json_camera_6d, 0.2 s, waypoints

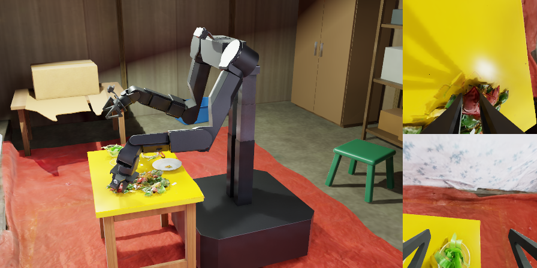R -469 -105 1992, -82 58 -4, -35 -44 83, 99. L -331 225 1651, -29 81 50, -91 -39 11, 22. Base. Camera 807, 0 -94 -34
{"right": {"position": [-0.469, -0.105, 1.992], "rotation": [-0.460, -0.690, -0.559, -0.351, -0.437, 0.828], "gripper": 0.099}, "left": {"position": [-0.331, 0.225, 1.651], "rotation": [-0.288, 0.429, -0.856, -0.914, -0.391, 0.111], "gripper": 0.022}, "base": [0.000, 0.000, 0.000]}

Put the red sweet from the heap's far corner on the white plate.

{"right": {"position": [-0.470, -0.105, 1.992], "rotation": [-0.461, -0.690, -0.558, -0.350, -0.437, 0.829], "gripper": 0.099}, "left": {"position": [-0.330, 0.226, 1.651], "rotation": [-0.288, 0.429, -0.856, -0.914, -0.391, 0.111], "gripper": 0.013}, "base": [0.000, 0.000, 0.000]}
